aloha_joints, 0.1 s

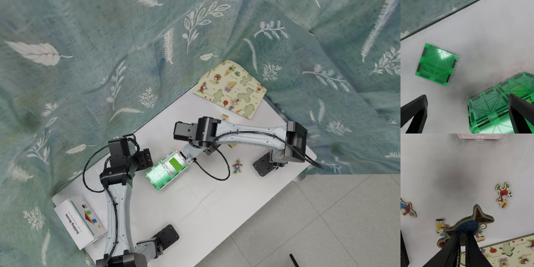R joints 45 98 84 -77 0 -52, 215 -91 150, -1 -1 -100, 99 13 -1, 10. L joints -25 94 73 -54 3 -4, 319 157 133, 23 -15 -96, -37 -93 6, 87. Camera 126 -4 1091, 13 -9 -99, -58 -82 0
[-0.428, 1.635, 1.280, -0.940, 0.044, -0.062, 0.89, 0.794, 1.705, 1.471, -1.341, 0.000, -0.900, 0.10]

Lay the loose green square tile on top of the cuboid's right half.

[-0.342, 1.598, 1.218, -0.842, 0.116, 0.135, 0.89, 0.855, 1.803, 1.602, -1.372, 0.000, -0.805, 0.03]
